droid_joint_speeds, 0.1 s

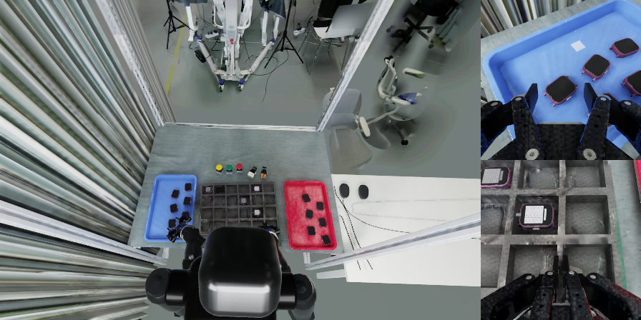R joints 15 -7 25 -118 88 23 63, 294 -153 41, 57 4 -82, 6 -100 0, 7. L joints 14 -9 -3 -110 -103 58 -50, 278 332 64, 39 65 -65, 85 -52 0, 63. Camera 11 -18 1283, 48 1 -88, 4 -100 1

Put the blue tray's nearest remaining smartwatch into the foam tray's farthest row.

[0.00, 0.00, 0.00, 0.00, 0.00, 0.00, 0.00, 1.00, -0.10, 0.08, 0.12, 0.44, 0.70, -0.01, 0.66, 0.27]
